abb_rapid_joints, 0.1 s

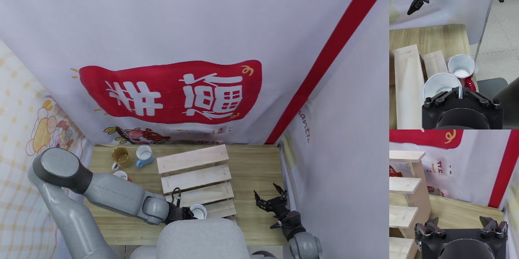R joints 45 -62 -107 138 40 -20 -17, 302 -329 215, 79 22 -57, 27 -96 1, 89. L joints -48 -64 111 -135 -76 18 -8, 177 -42 185, -9 -55 -83, -98 17 -1, 8. Camera 62 -28 1397, 41 -2 -91, -5 -100 -1
T_ROB_R: MoveAbsJ [44.5,-61.6,-106.8,138.2,39.8,-19.9,-17.3], vmax, fine, tool0;
T_ROB_R: g_MoveTo 89.4;
T_ROB_L: MoveAbsJ [-47.8,-63.9,110.8,-135.4,-76.2,17.6,-7.9], vmax, fine, tool0;
T_ROB_L: g_MoveTo 7.8;

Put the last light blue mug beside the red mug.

T_ROB_L: MoveAbsJ [-50.6,-62.6,109.4,-137.2,-78.3,18.7,-6.9], vmax, fine, tool0;
T_ROB_L: g_MoveTo 0.0;
